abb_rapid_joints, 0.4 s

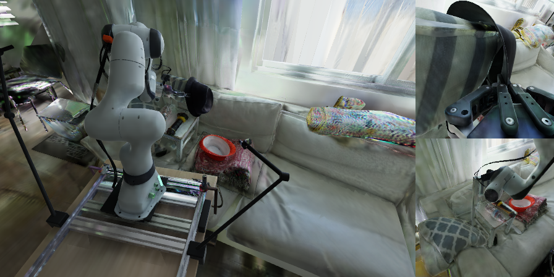R joints 11 43 9 -105 -90 106 -56, 670 -4 457, 42 -85 -33, -79 -52 32, 4. Camera -488 -376 1135, 74 16 -65, 21 -98 0
MoveAbsJ [10.8,43.1,9.4,-104.7,-89.6,105.7,-55.7], vmax, fine, tool0;
g_MoveTo 4.4;

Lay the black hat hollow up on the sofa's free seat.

MoveAbsJ [9.4,39.3,7.7,-109.1,-90.9,108.2,-54.9], vmax, fine, tool0;
g_MoveTo 0.0;
